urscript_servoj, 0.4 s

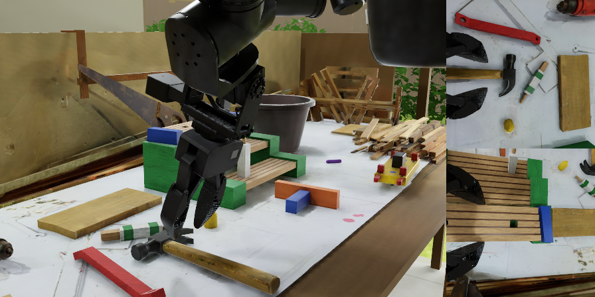R joints -68 -15 79 -82 -7 60 61, 490 18 127, 0 25 -97, 100 0 0, 70. L joints -43 100 -97 -129 94 11 29, 229 396 52, 34 -1 -94, -4 -100 0, 49. Camera -233 945 351, 56 -79 -23, -81 -58 0
servoj([-1.1877, -0.2663, 1.3735, -1.4276, -0.1202, 1.0438, 1.0661]) # right
rq_move(61) # right
servoj([-0.7492, 1.7459, -1.6908, -2.2433, 1.6411, 0.1990, 0.5024]) # left
rq_move(120) # left

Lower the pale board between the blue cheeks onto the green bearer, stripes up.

servoj([-1.1761, -0.2608, 1.3766, -1.4101, -0.1165, 1.0270, 1.0558]) # right
rq_move(103) # right
rq_move(118) # left
